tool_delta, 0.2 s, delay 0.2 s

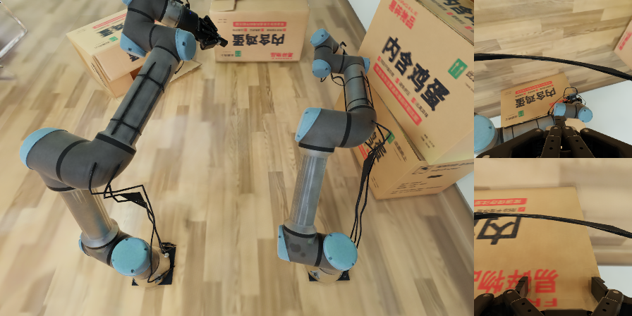R 567 768 1006, 75 65 5, -6 -1 100, 88. L -58 468 800, 79 59 16, 1 -28 96, 0. Camera 1060, -2 83 56, 100 2 0

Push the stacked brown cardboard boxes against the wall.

R488506512503500501499 L500500500
